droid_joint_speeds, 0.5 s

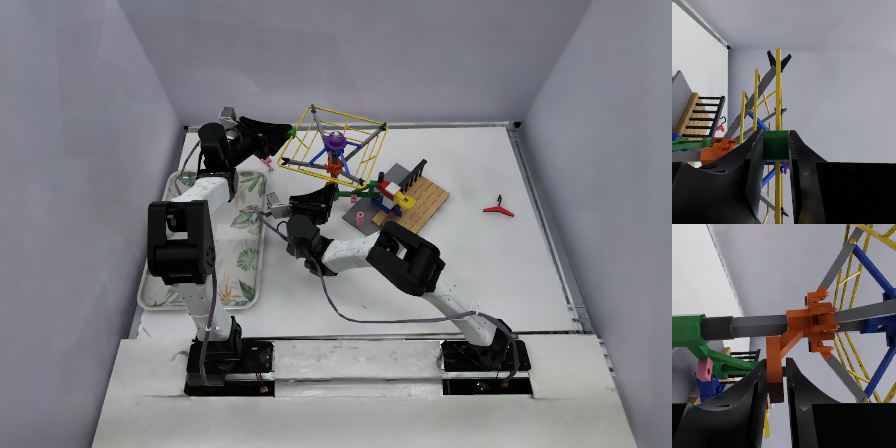R joints 61 142 91 56 73 -94, 400 70 147, 98 -19 1, -1 0 100, 14. L joints 1 106 67 37 43 -89, 499 176 265, 74 -67 -3, 3 -1 100, 18. Camera -173 54 959, 50 0 -87, -1 -100 0

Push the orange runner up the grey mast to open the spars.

[0.00, 0.00, 0.00, 0.00, 0.00, 0.00, 0.84, 0.01, 0.01, 0.01, 0.00, 0.00, 0.00, 1.00]
